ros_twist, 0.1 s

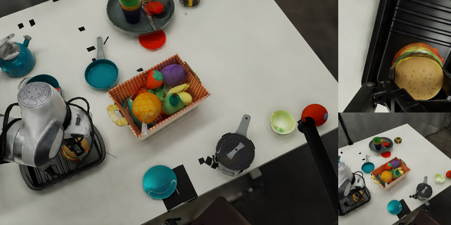R 551 -13 48, 0 0 -100, 99 13 0, 65. Camera 115 -58 1040, 34 -23 -91, -57 -82 0

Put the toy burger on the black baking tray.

twist: {linear: {x: -0.001, y: -0.006, z: 0.088}, angular: {x: 0.02, y: -0.03, z: -0.05}}
gripper: {position: 0.088}
